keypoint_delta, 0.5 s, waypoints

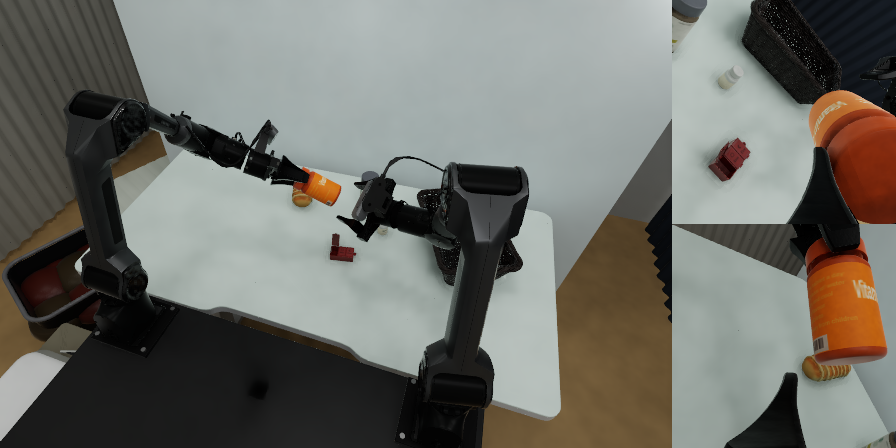R 38 620 673, -73 30 61, 45 -47 76, 79. L -77 594 724, 92 39 -4, 28 -72 -64, 53. Camera 846, 0 72 70, 100 -1 0

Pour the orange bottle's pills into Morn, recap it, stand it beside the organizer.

R509483503490499476484502492 L512501494497504494503495490
